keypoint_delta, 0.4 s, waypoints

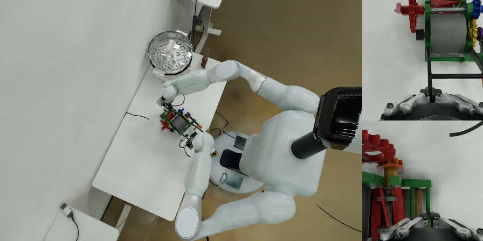R -115 1312 382, -18 97 -17, -68 0 73, 7. L 45 1178 154, -20 96 18, 72 2 70, 6. Camera 1336, 0 97 23, 100 0 0

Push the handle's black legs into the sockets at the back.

R500500500495500505505500495 L499503501496500496504500504
